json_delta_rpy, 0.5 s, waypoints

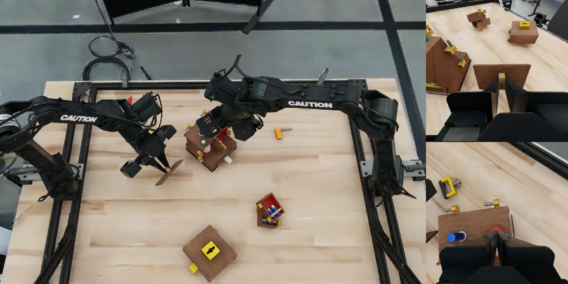R 178 15 135, 27 42 -87, 64 -75 -17, 0. L 48 167 70, -49 -56 -67, -79 61 7, 10. Camera -309 19 1022, 42 1 -91, -1 -100 -1

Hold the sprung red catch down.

{"right": {"position": {"x": 0.2, "y": 0.0, "z": 0.1}}, "left": {"position": {"x": 24.7, "y": 1.6, "z": 1.7}, "rotation": {"roll": -11.9, "pitch": 7.1, "yaw": -3.3}, "grip": 0.00}}
